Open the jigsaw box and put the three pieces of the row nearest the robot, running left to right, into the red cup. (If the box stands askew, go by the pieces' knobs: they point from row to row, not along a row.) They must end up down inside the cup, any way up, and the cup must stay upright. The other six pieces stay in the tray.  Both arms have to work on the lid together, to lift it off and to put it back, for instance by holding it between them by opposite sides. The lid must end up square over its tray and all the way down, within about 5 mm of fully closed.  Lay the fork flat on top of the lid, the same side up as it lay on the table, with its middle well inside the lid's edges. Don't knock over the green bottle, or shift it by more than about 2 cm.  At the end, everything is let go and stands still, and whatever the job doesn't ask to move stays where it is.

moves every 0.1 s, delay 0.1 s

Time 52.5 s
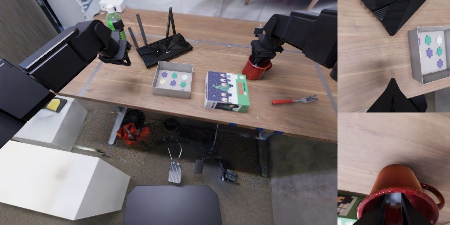C560 R595613377500600500600500507024e591529306 L463597362534589530592474472000e403555283

R504502499499501500505
R503503499
R501503498
R501503498
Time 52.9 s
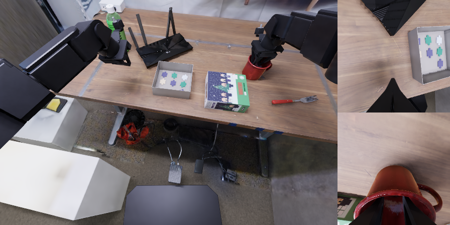C560 R596612377500600501600500506028e589529307 L463597362534589530592474472000e403555283

R505493500
R509483503
R508461505
R508442506
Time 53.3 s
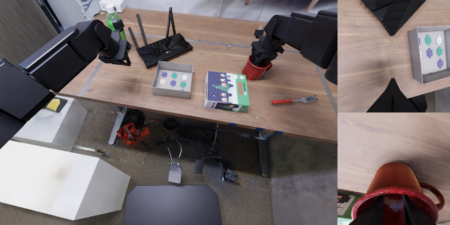C560 R596612376500600497600500506028e591528306 L463597362534589530592474472000e403555283

R485441504504498501500
R460458499504498501500
R432484489500494502537
R421498485499494502537
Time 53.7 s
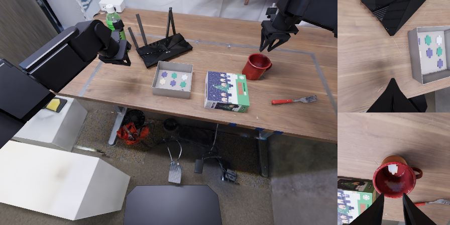C560 R589594375501600500600499500042e600517304 L464597362534589530592474472000e403555283

R423499483499497502523
R423500480498498503505
R425499479498499503500
R427500478498501503500
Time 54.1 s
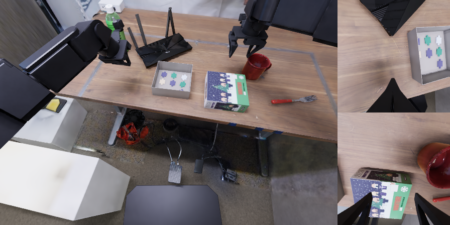C560 R565595369500600497600500497065e596517306 L463597362534589530592474472000e403555283

R427502477497501503500
R427504476497501503500
R428503477497502503500
R429502476497502503500
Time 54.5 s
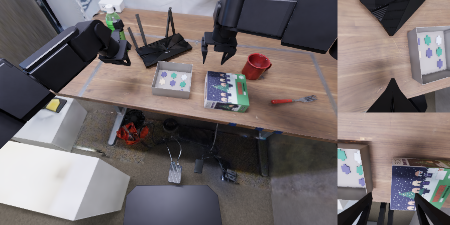C560 R539596361498600493599502490065e584520310 L463597362534589530592474472000e403555283

R431502477498502502500
R432502477497502503500
R445512481497502503500
R460522488498502502500
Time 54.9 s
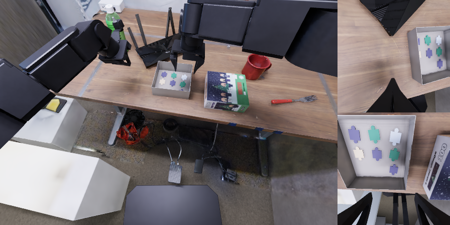C560 R509598350494599490599504486065e567527313 L463597362534589530592474472000e403555283

R485535495499503501500
R499541500
R505541502
R505538504
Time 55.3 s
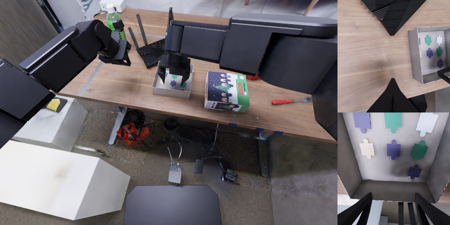C560 R506614348493599488599505484065e560536311 L463597362534589530592474472000e403555283

R500526503
R500518503
R501512505
R502512504e495512496
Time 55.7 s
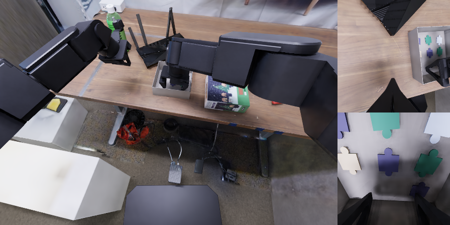C560 R505622348493599488598505483065e558542310 L463597362534589530592474472000e403555283

R502509502e497511496
R501508497
R502508496499500499460
R502508496499500499460
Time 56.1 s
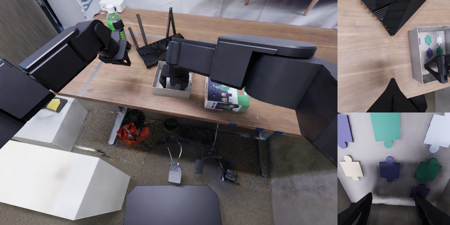C560 R505623350493599490598506483051e557543309 L463597362534589530592474472000e403555283

R501508495499500499460
R500507495499499499470
R500507496499499499486
R500507497
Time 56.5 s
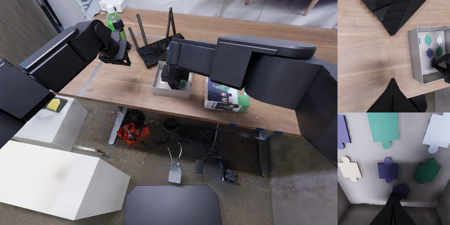C560 R505623350492599489598506483000e557543309 L463597362534589530592474472000e403555283

R502507497
R502506497
R502497500
R503487503
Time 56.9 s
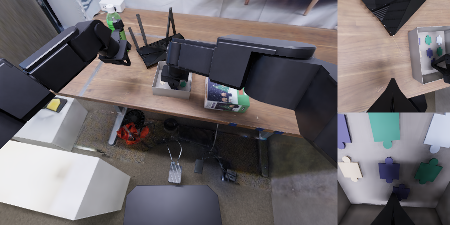C560 R505623350492599488598506483000e557543309 L463597362534589530592474472000e403555283

R505483505508499495540
R507483506515499492540
R503488503510497496540
R504495502504497499536
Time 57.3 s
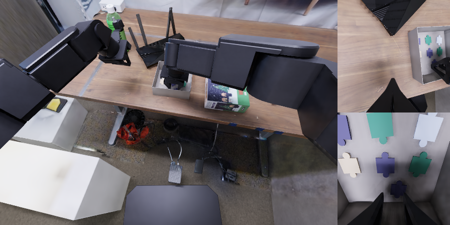C560 R506620349499600497599501483043e558543309 L463597362534589530592474472000e403555283

R507502505502499499523
R508506505502500499510
R507506505
R506509504
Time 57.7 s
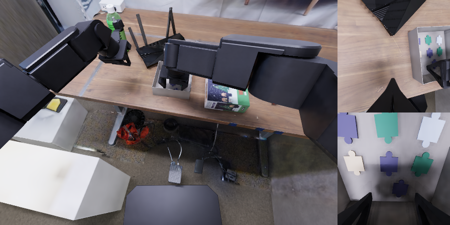C560 R506620350498600499599502484065e559543309 L463597362534589530592474472000e403555283

R505509503
R506508503
R503503503
R503502503
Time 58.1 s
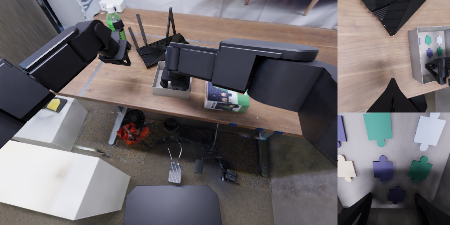C560 R507623350499600499599501483065e559544309 L463597362534589530592474472000e403555283

R503502503
R503502503
R503502503
R503502503
R503502503
R503502503
R510502501501500499460
R516502500501500499460
R514502500501500499468
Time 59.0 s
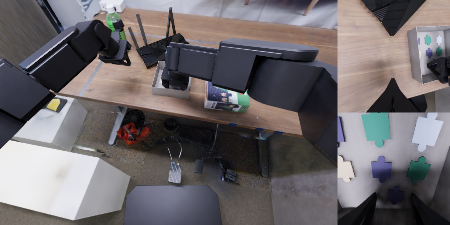C560 R509623350499600499599501483031e559544309 L463597362534589530592474472000e403555283

R509502500501500499488
R502492502500499500500
R500481504499499501500
R501461508
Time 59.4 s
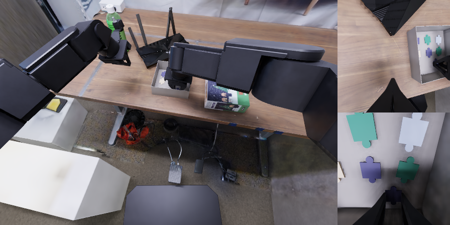C560 R509623349498600496599501483022e562542309 L463597362534589530592474472000e403555283

R504445512503500500507
R513437516504498500500
R520442513503497500500
R543459516503497499500e540470500
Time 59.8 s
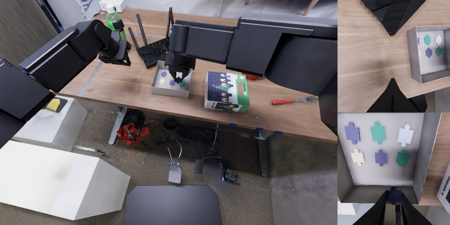C560 R513603352498600497599501484022e569532311 L463597362534589530592474472000e403555283

R559471519502496500500e549476494
R573479523503497499500
R574479523503497498500
R569476523503496498500
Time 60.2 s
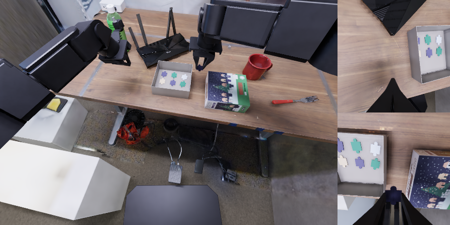C560 R536595359497600496600503491022e585523309 L463597362534589530592474472000e403555283

R568476523503496498500
R572477524503498498500
R577478525503499497500
R578478525503499497500
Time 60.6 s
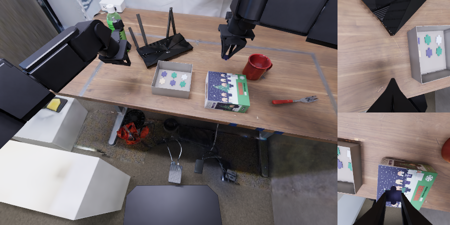C560 R560588366497600497600503501022e598516304 L463597362534589530592474472000e403555283

R576477524503500497500
R576477523502500497500
R576477523502500498500
R559498518503503497500
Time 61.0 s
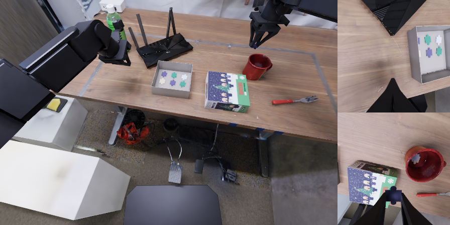C560 R581583372497600497600503509022e604513301 L463597362534589530592474472000e403555283

R543517512503505497500e493504504
R521534503e489513507
R511545499498501497500
R502540498
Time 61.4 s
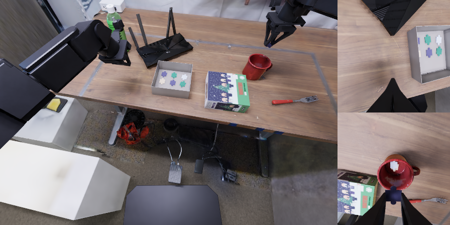C560 R596589377499600501600501506022e603514302 L463597362534589530592474472000e403555283

R501529499
R505510501
R506501501
R504499501
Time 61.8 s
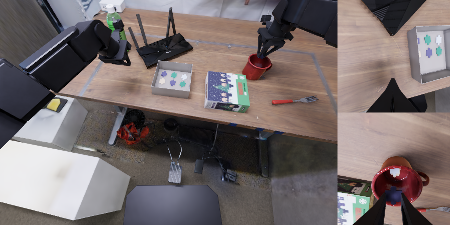C560 R595599376499600499600501506022e598520304 L463597362534589530592474472000e403555283

R503499500
R503499500
R502499500
R502499500
R502499500
R502499501
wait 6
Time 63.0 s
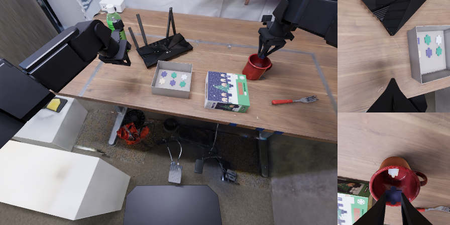C560 R596599376500600500600500506022e598521304 L463597362534589530592474472000e403555283

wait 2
R501508499
R502517497501501501500
R501527496
R499535494
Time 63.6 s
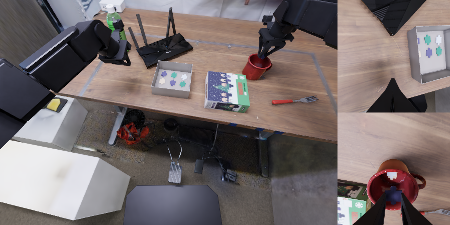C560 R597603377500600502600500506022e597523304 L463597362534589530592474472000e403555283

R498530497
R497523499
R500512500500501500514 L511500498
R501506499499502500507 L521501496
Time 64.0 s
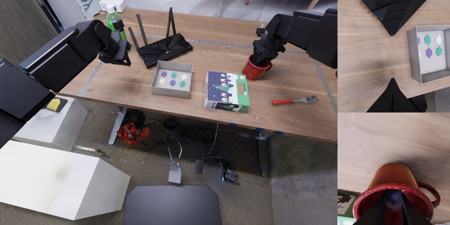C560 R596612376500600501600500506025e593528306 L463597362534589530593474473000e404555284

R505493500 L542501492
R507484503 L562501488500504499500
R504465504 L580500484500506498500
R503447505 L581499483500505498500
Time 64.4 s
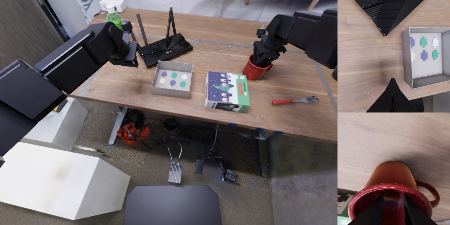C560 R598610375501600497600499504029e596526304 L478599360531590531594475476000e412558287

R493447490508501505471 L578499484500504498500
R481464473513502508471 L575498485501504499500
R465490445515502512486 L575498485501504499500
R452502428518503515500 L575497486501504499500
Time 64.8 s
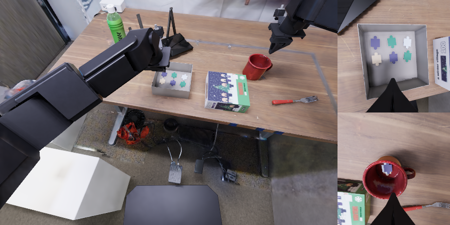C560 R600594374499600509600501497000e609517297 L501599356532590530593475475000e427562293

R446507417521504517500e571522424 L573498486500503499500
R446509407522505518500e566529419 L568501488
R452516414519505516500e551531430 L554509491
R459518426516503513500e536528444 L543517493
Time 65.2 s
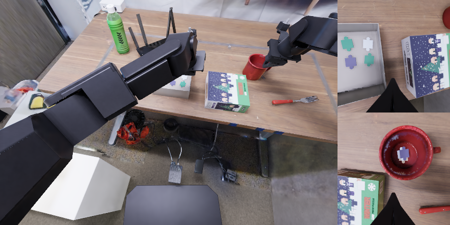C560 R589600354487593534598517490000e628523279 L530599350535589530592473472000e447564298

R469519449508500509500 L522523496
R480521472499497506500 L511527495
R493505500501499503500 L504521494
R496500502 L504511494
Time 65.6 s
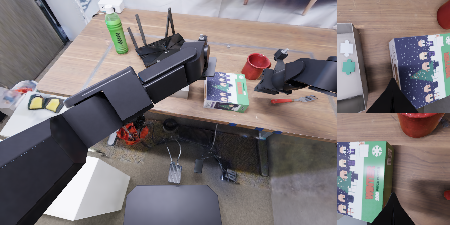C560 R582607340480590540597525492000e634529268 L534605351534589530593474472000e454565297

R497498502 L506502496
R497498502 L507501497
R497498502 L507501497
R497498501 L507501497
R498498501 L506500497
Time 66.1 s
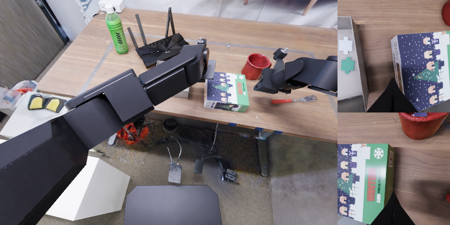C560 R582607341480589540597525492000e634530269 L534607350534589530593474473000e454566297

L504501498
L501501499
hold
hold
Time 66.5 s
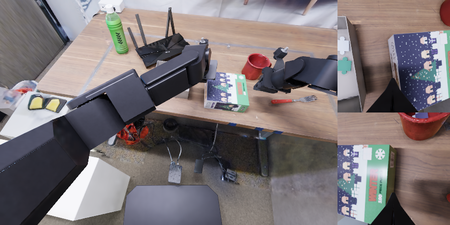C560 R581607341479589541596526492000e634530269 L535607350534589529592474472000e455567296

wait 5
R499509501 L501508499
R499517502500499499500 L502517498500499500500
R499526500 L501525496499497501500
R501527501499498498500 L501527496
R500522499499498498500 L504517497
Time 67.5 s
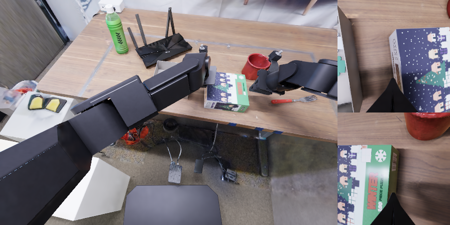C560 R580612343478588541596527494000e632533271 L536613349533589531593474474000e457569295

R499514499 L505509498500499500500
R494506499 L509501500
R492504500 L511499499
R491503499 L510499499
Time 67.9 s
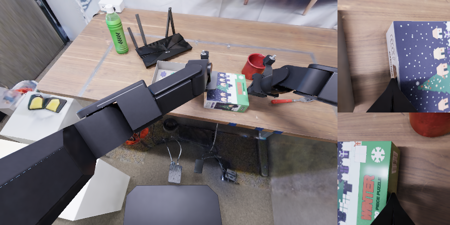C560 R578616343479589540596526493000e630535272 L538617348532589531594475475000e459571293

R487502499 L513498498
R488501499 L512496497
R488501499500497500500 L511495497
R488500499500496500500 L511495497
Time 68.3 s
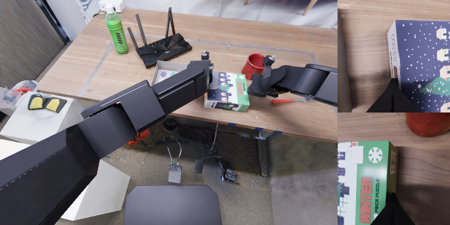C560 R579616344481589540596525491000e630536273 L539618349531590531594476476000e461571293

R488500499501496500500 L511495497
R488500499501496500500 L511495496
R488501498500497501500 L511494496
R488500498500497501500 L511494496e504495504
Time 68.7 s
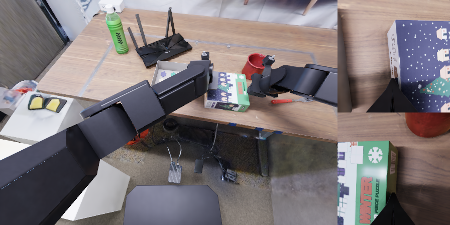C560 R579617344481589541597524491000e630536273 L539618349531590531594476477000e461570293

R488500498500496501500 L511494497
R488500498500496501500 L510495496
R488499499501497501500 L509494497
R488499498501497500500 L509494496
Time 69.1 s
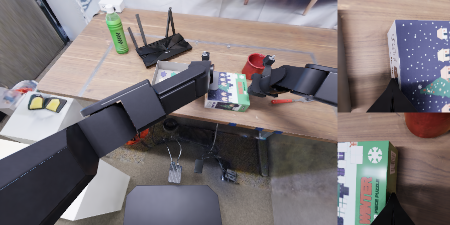C560 R579617344481589541597525491000e630536273 L539618349531590532594476477000e461570294

R487487498500496500500 L509483496
R486475497500496501500 L509472497
R488458499502497501500 L510455499501502498500
R489443502503497501500 L511440501503503497500
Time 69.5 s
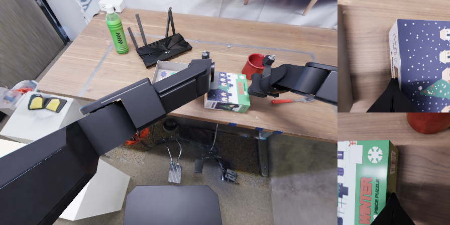C560 R579612342483591538597522491000e630533273 L539614347528592528595477479000e460567296

R476443506504497503500 L498439506506503497500
R462450508505496504500 L484446507506503498500
R443471508505495505500e484511519 L466465508506503500500
R432485511506495506500e475523526 L455477512508503501500
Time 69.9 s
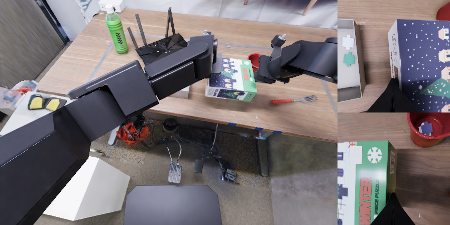C560 R572595346483589542597524489000e629530276 L532597350529590532595477477000e453561300

R426494510507495506500 L449486511507503502500
R427499505505495505500 L451486510506503501500
R430496507505495506500 L454483510506503501500
R431494509505496506500 L454482510506503501500
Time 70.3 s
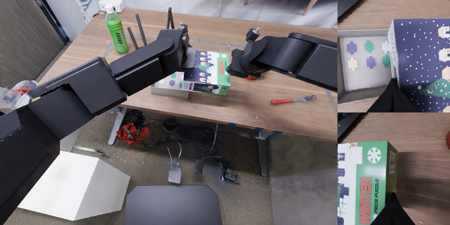C560 R552596350479586547596528492000e619537285 L512597355525590536595484475000e437559299

R434494509505497505500 L457482510506503500500
R436495509505497505500 L459483509506502500500
R452500506504497504500e469522512 L475491505505502499500
R467507502502497503500e479521504 L489499501503503498500
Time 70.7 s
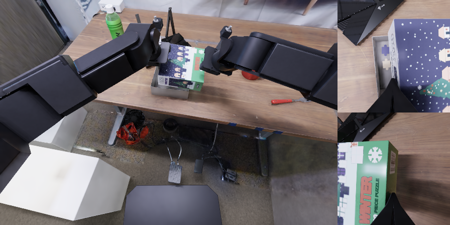C560 R532595355476582553595532494000e606544293 L492594360521588542596489474000e422556295

R481507496500497503500 L503500496501503498500
R485500497501497502500 L506500494
R487493499502497502500 L508497495
R487492500502497502500 L509496496
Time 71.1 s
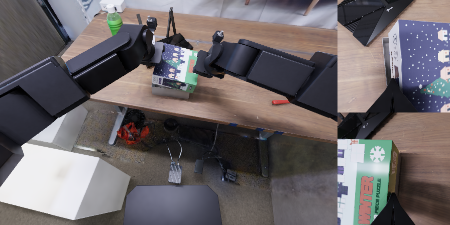C560 R528599355475582552594533494000e602548294 L489595361522588543596490473000e419556293

R488492500502497502500 L508496496
R488492500502497502500 L509496496
R488492500502497502500 L508496496
R488492500502497502500 L508496496
R488498499502497501500 L509502495501502497500
R487503499502496500500 L509508494501501496500
R485507500502496499500 L507513493499501496500
R483509500502496499500 L506513495499501497500
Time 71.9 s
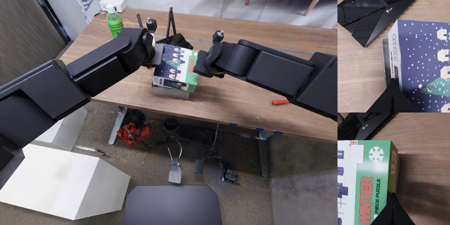C560 R529600356475582552595532495000e602549294 L489597361523586545596488474000e419557293

R480504504502496501500 L504505502499502497500
R480499507501496501500 L503499505500502497500
R478495510501497501500 L501495508
R478495510501497501500 L501494510
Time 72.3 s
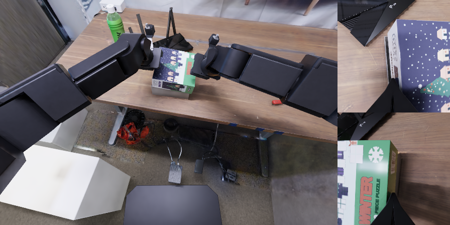C560 R527604358476582552595531495000e599550295 L487601363523587544596487475000e419559291

R480492510501497500500 L503495507499502497500
R482490509501497500500 L505495506498502496500
R484490507500497499500 L506496504498502496500
R485491505499497499500 L508497502498502496500
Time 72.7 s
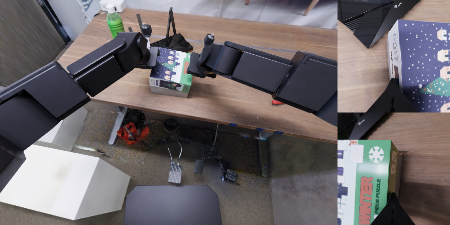C560 R525606360477584549595530494000e595549297 L485603365525587542596485475000e418559292

R486491505500497499500 L509497502497502495500
R487492504500497499500 L510497502497502495500
R487493503499498498500 L510497503498502496500
R488493503498498498500 L511497502498502496500
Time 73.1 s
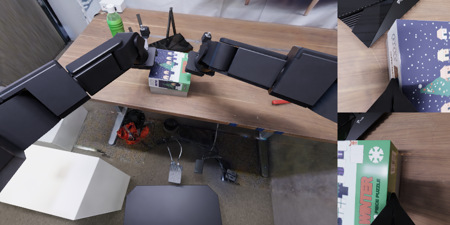C560 R524606361479586546596526494000e593547300 L483605366527589538595481475000e418559292

R488494504498498499500 L512497503498502495500
R489494504499498499500 L512496503498502495500
R489495503499498499500 L513497502497502495500
R490496502498498499500 L513497502497502495500
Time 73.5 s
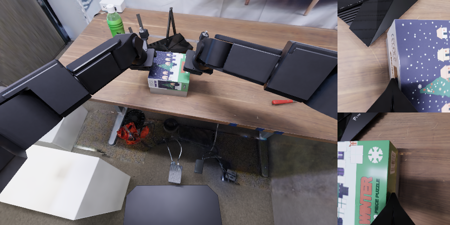C560 R523607362482589542597523492000e590545302 L483609366530590533594477476000e419559292

R492498499 L515498500499502496500
R494499497 L517498497501502496500
R496502494 L519500494501502496500
R498505491 L521502491500502497500
